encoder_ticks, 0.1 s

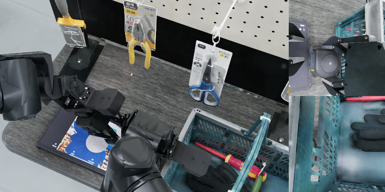R joints -39 -3 67 -72 -140 -54 -68, 471 26 70, 16 13 -98, -99 -4 -17, 59. L joints -46 37 -75 -72 19 10 -42, 495 94 76, 13 -63 -77, -99 -5 -13, 27. Camera 121 -151 943, 48 25 -84, 45 -89 0
1609,2015,2810,1232,452,1438,1272,59,1527,2466,1200,1224,2264,2157,1567,27

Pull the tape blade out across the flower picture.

1607,2013,2813,1229,458,1436,1271,18,1527,2466,1200,1223,2264,2157,1567,28
